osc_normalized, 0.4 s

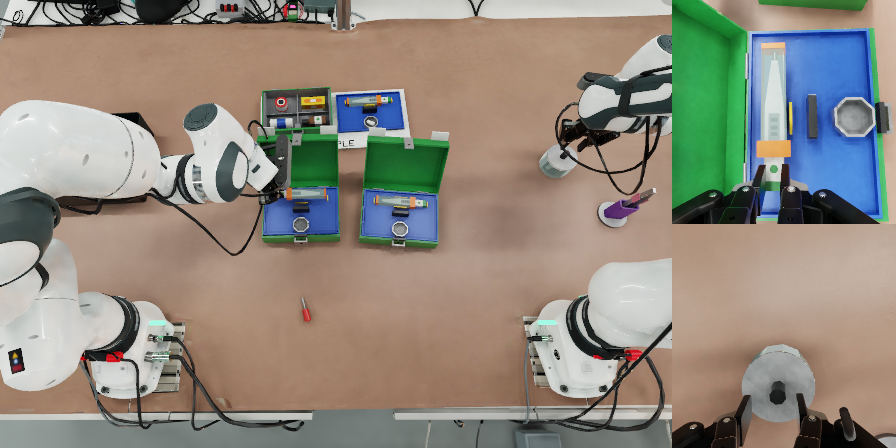R 459 -593 103, 0 0 -100, -18 -98 0, 42. L 339 183 85, 1 -27 -96, -100 -1 -1, 16. Camera -99 25 1034, 35 1 -94, 0 -100 -1

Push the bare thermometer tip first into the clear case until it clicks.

[0.005, -0.008, 0.000, -0.003, -0.009, -0.004, 0.06, -0.002, 0.005, -0.001, 0.000, 0.000, 0.000, 1.00]
